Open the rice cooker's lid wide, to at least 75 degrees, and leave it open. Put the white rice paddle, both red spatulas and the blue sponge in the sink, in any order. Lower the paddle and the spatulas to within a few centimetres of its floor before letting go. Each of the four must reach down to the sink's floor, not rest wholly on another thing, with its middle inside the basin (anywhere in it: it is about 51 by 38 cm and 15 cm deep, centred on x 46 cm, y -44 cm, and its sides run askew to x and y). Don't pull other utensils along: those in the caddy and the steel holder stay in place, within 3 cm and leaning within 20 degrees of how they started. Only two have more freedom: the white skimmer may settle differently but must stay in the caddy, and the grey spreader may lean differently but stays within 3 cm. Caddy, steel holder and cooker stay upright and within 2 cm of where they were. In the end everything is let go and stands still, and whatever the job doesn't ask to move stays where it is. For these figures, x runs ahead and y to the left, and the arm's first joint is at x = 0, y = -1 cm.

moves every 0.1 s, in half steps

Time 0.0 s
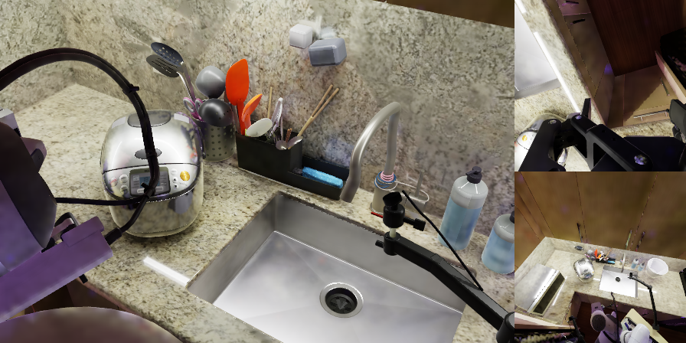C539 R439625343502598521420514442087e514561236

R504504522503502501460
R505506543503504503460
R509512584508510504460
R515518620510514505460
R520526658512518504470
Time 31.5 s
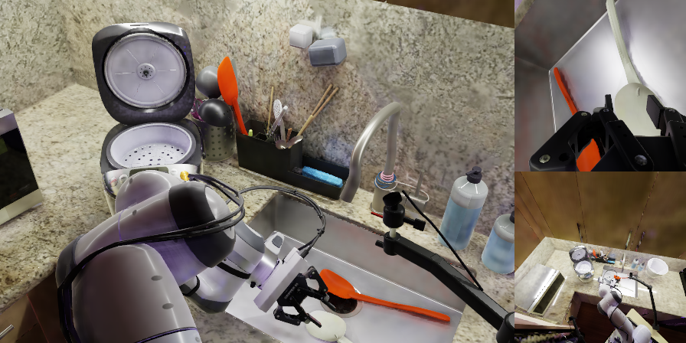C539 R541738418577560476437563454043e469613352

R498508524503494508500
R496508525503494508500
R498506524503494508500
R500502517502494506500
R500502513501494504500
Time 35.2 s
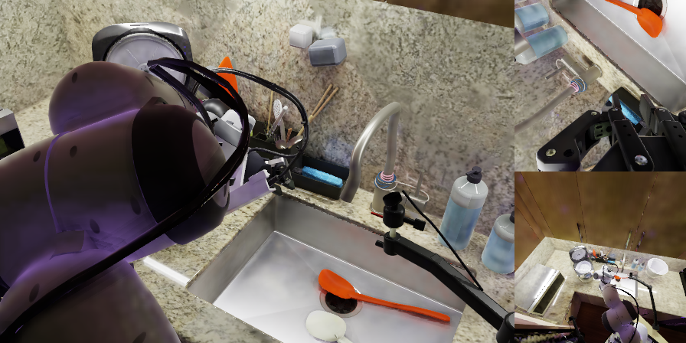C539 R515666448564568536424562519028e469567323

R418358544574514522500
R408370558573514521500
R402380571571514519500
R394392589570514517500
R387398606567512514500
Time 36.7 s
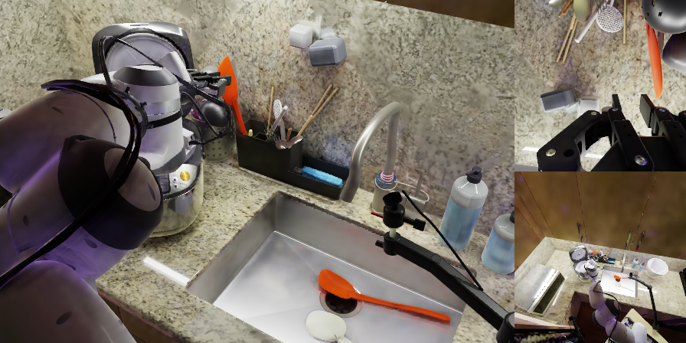C539 R484632497562526574423502563028e454590336

R473504544514498503500
R471498527510498503500
R473498518508498504500
R475498513506498504500
R476500511506500504500
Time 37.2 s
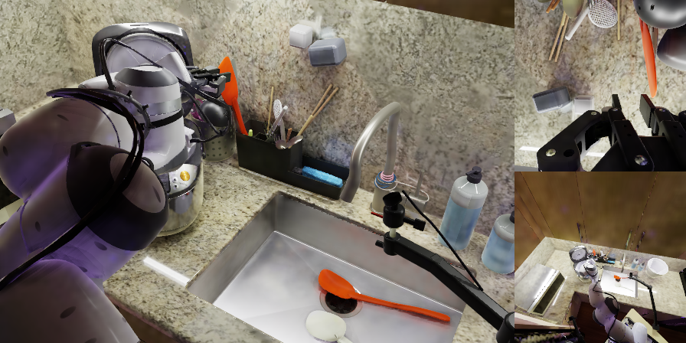C539 R483632500561523575422500563028e455593339

R478502510504500505500
R477504508504500505500
R477506508
R479506507
R479506507
R476506509502492499500
R472506510500484494500
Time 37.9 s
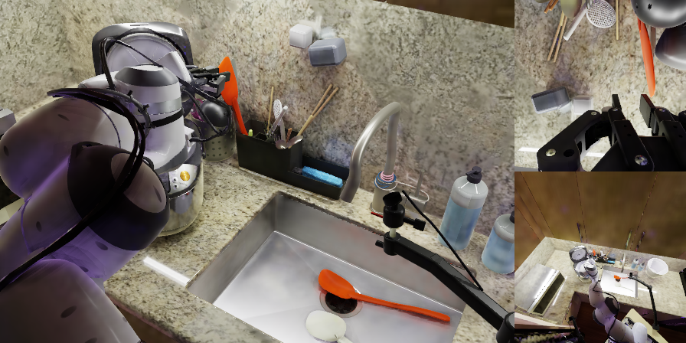C539 R482632501560524576422500562028e455594339

R470508511498476488500
R473506508496470484500
R476506504496468482500
R475504501496468482500
R470504498496468482500
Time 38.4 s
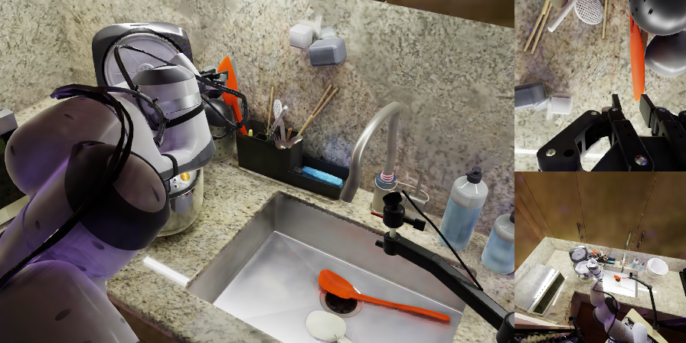C539 R481633503547522586412511546028e455594339

R465504498498468482500
R469504509498472484500
R473506520499478485500
R480508539501486491500
R482506555504490494500
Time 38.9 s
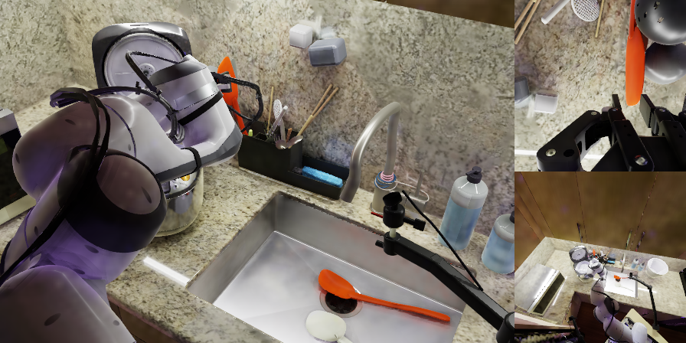C539 R482635505537522590408519533028e456597341

R487506564505492496500
R491506569503492497500
R488504562503494497500
R485500552506496498500
R479498537506498498500
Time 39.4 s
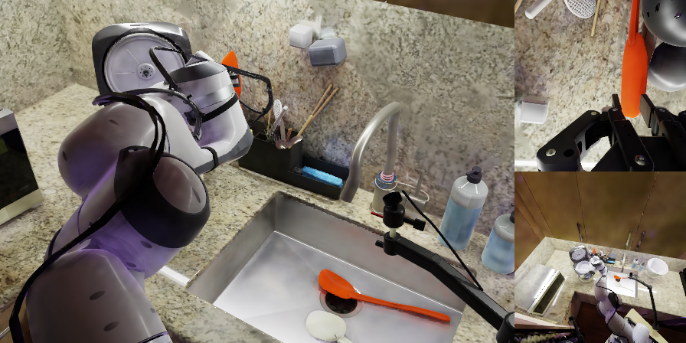C539 R485636513534522591407519530028e465601348

R473498527505500496500
R470498517505500496472
R471498513503500497472
R474500511503502497474
R476500511504502499484
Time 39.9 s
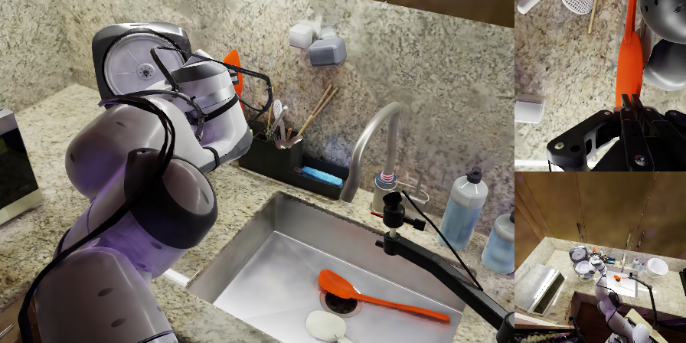C539 R484636515534522592406520530003e467603349

R478500510504502499494
R478500510
R478500510
R478500510
R478502510
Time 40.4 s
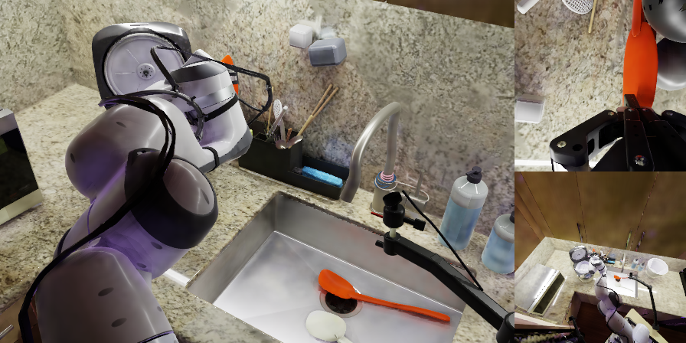C539 R484636515534521592407519530000e467603349

R477502508
R479502507
R483502506
R483500506
R483500506
R483500506
R482500504
R482500504
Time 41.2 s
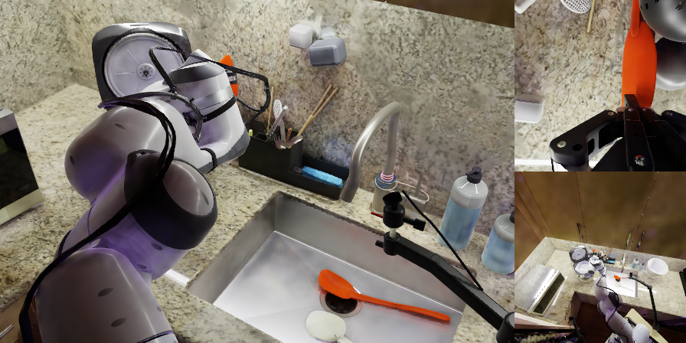C539 R483636515534521592407519531000e467603349

R482502504
R484502504
R484500504
R484500504
R484500504
R484500504
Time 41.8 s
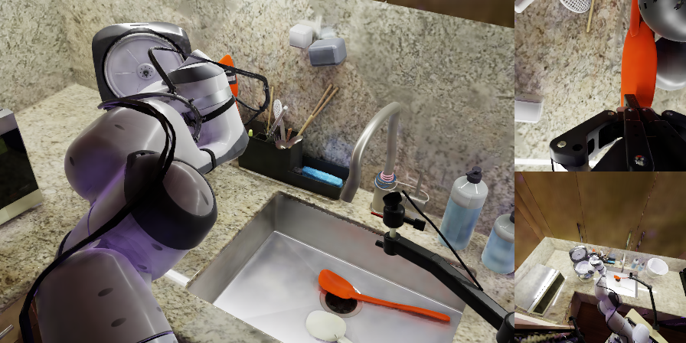C539 R483636515534521592407519531000e467604349

R484500504
R486502503
R490502501
R496502499
hold
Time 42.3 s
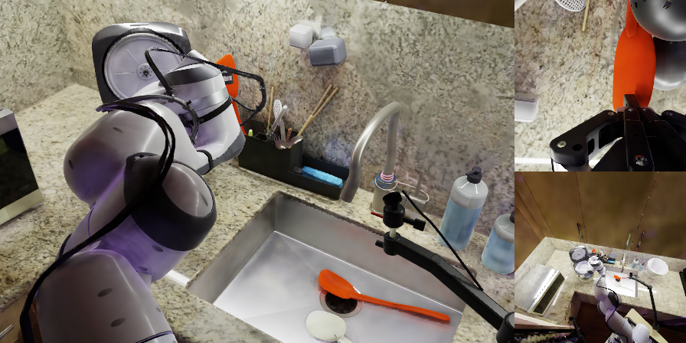C539 R481636516534520592407519530000e466605349

hold
hold
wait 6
R495496480
R489492464
R483492447498500501535
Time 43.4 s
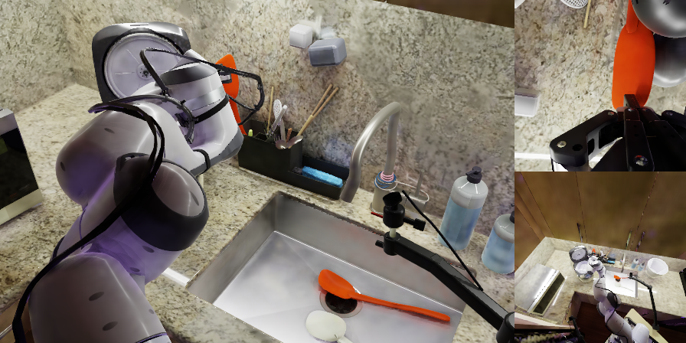C539 R480635515535519592407521531001e464604348

R479494435499500503535
R484498438498498505533
R494500443496500508523
R503506456494500508514
R510510469494498508505
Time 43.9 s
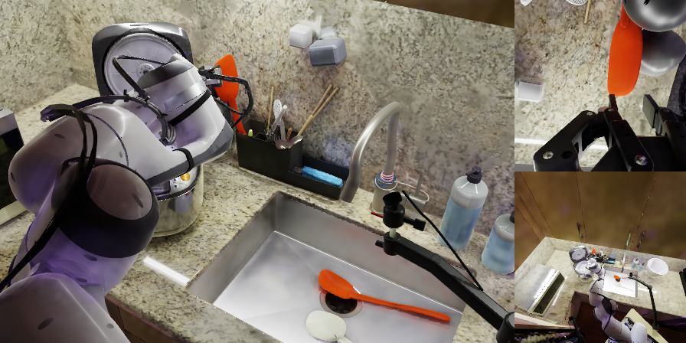C539 R476633508536516592408522532035e454601342

R511512477494498508500
R510510481494496506500
R507510485494496506500
R503508486494496506500
R502508487494496508500
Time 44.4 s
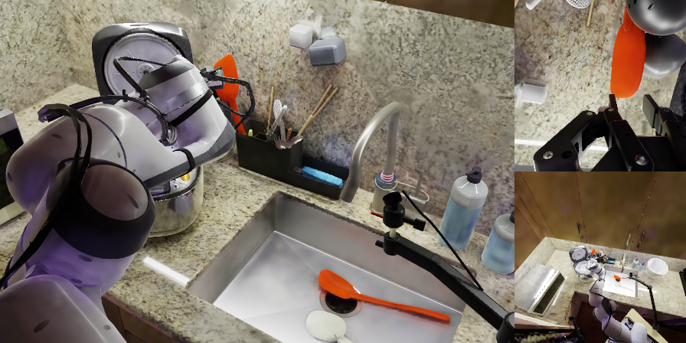C539 R477633507536517592408522532035e453601342

R502506487494496508500
R499508492497506510512
R497510497498516513512
R495510504501526515511
R491510510501532515500
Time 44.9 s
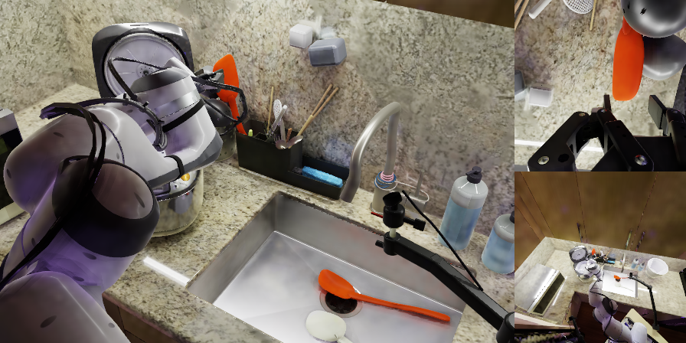C539 R476634507544517588411518541047e454601342

R491506516501534515500
R493502522503534514500
R508500533502526512500
R521500546503518509500
R537504555502508506500
